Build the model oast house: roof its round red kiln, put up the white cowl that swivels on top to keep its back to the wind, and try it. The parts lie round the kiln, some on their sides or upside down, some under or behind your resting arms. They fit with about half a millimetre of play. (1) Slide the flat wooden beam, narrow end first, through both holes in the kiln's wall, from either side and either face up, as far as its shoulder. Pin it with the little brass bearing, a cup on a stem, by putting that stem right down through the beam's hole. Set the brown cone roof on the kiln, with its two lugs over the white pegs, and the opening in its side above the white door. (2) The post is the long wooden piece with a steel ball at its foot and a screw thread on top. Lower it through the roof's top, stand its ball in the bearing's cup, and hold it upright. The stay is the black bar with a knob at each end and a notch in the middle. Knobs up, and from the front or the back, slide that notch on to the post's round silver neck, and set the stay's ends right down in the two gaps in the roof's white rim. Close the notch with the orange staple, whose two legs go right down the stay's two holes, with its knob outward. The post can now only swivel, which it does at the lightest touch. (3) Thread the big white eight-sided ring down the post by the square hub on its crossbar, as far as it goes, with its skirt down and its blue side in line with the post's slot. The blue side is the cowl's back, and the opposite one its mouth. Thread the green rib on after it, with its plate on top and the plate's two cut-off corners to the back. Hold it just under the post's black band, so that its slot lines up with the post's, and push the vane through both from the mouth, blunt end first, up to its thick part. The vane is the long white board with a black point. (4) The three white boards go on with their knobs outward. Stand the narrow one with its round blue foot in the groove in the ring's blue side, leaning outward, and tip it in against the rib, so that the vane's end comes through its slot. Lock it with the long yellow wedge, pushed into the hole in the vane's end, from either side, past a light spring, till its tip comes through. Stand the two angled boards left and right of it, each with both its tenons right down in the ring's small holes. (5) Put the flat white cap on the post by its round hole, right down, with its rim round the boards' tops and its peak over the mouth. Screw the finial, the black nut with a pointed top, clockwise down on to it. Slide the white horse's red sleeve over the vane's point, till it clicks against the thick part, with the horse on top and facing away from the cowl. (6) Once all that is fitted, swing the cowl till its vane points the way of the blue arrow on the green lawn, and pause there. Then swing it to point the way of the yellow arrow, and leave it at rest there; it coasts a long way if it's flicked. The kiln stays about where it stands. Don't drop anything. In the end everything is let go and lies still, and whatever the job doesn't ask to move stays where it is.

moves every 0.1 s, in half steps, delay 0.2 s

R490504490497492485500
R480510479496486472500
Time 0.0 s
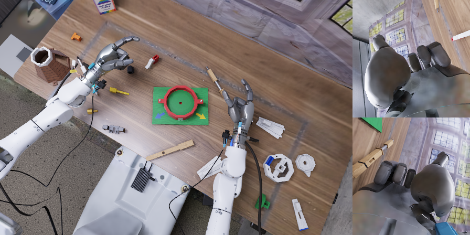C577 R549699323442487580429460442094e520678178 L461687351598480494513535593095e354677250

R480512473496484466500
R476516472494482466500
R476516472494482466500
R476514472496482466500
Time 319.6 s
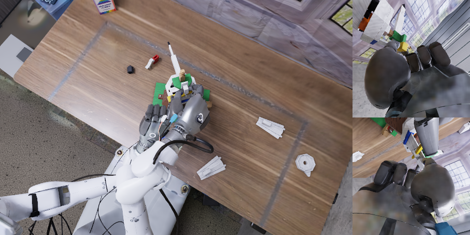C577 R505670312479565573404500473012e474686184 L495679307532499595500400499025e397687225

hold
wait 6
L495502487
L492502473
L493504478
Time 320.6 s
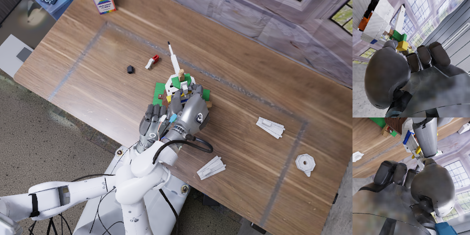C577 R505670312479565573404500473012e474686184 L495679306532499595500400499026e397687225

L492504480
Re486498499 L490502481
Re486498499 L491504477
L492504482
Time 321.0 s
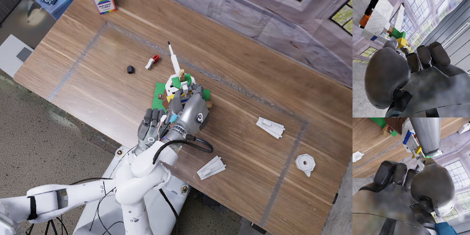C577 R505669312479565573404500473012e474686184 L494679302532499595500400499026e396687222

L493502484
L493502484
L494504482
L495504487
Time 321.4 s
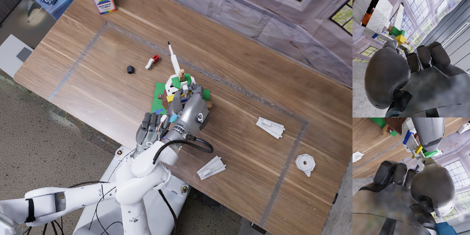C577 R505669312479565573404499473012e473686184 L493679299532499595500400499026e394688220

L496502493
L497502497e499500487
R500500500500500500518 L497502497e501500488
R500500500500500500518 L496504499
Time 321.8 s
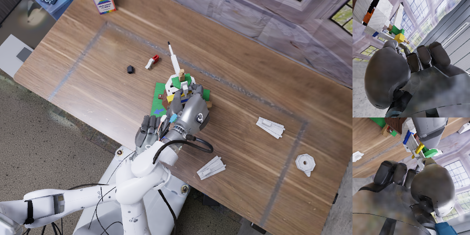C577 R505669312479565573404500473012e472686184 L493679297532499595500400499026e393688219

R500500500500500500512
hold
hold
hold
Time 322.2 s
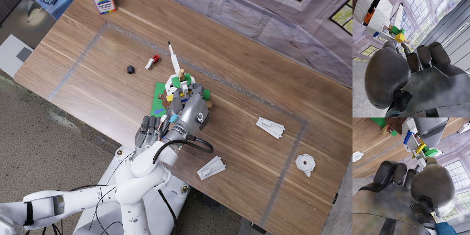C577 R505669312479565573404500473024e473686184 L492679297532499595500400499026e393688218

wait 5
R506486485
R509474469
R513462452499496494500
R514462442497492487500
R512484447493486478500e535510455
